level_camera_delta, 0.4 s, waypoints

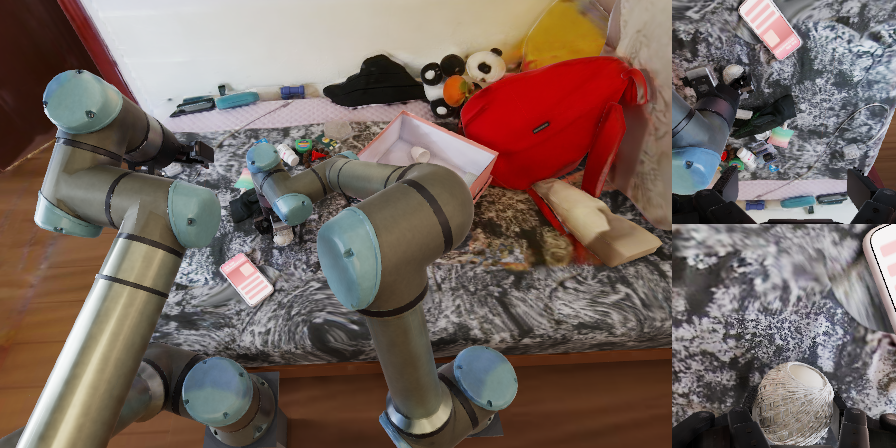R -179 937 613, 0 100 -1, -95 0 -31, 56. L -316 558 532, -2 87 49, -100 0 -4, 88. Camera 980, -2 82 57, 100 3 0

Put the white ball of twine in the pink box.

R528421525501484500459
